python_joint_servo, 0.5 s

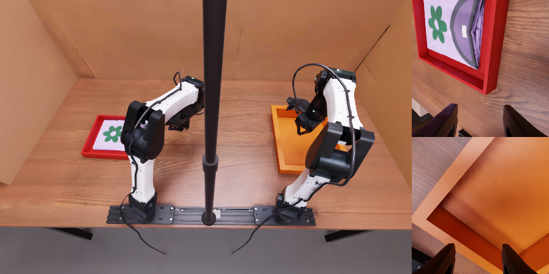R joints -17 95 89 -85 0 -58, 276 -337 195, 0 0 -100, 65 -76 0, 36. L joints -29 111 93 -91 -37 -36, 307 192 166, 7 65 -76, 2 -76 -65, 35. Camera -190 30 845, 55 0 -84, 1 -100 0
right.servo_j([-0.299, 1.654, 1.562, -1.483, -0.002, -1.010])
right.gripper.move(0.036)
left.servo_j([-0.514, 1.937, 1.615, -1.589, -0.642, -0.628])
left.gripper.move(0.035)

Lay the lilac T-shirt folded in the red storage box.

left.servo_j([-0.524, 1.947, 1.661, -1.608, -0.618, -0.650])
left.gripper.move(0.036)
